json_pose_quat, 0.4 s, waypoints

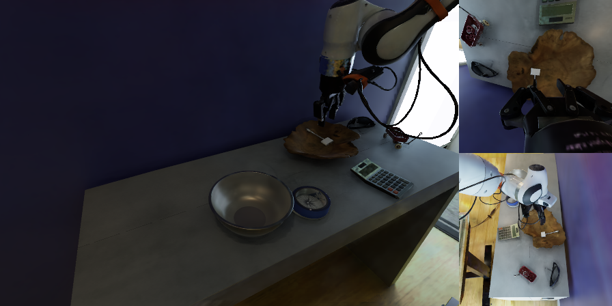R 580 117 122, 6 -19 -98, -10 98 -19, 56. Camera 138 763 436, 74 -43 -53, -51 -86 -2
{"arm": {"position": [0.580, 0.117, 0.122], "rotation": [0.025, -0.053, 0.994, -0.094], "gripper": 0.056}}

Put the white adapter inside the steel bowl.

{"arm": {"position": [0.593, 0.086, 0.093], "rotation": [0.007, 0.006, 0.995, -0.104]}}
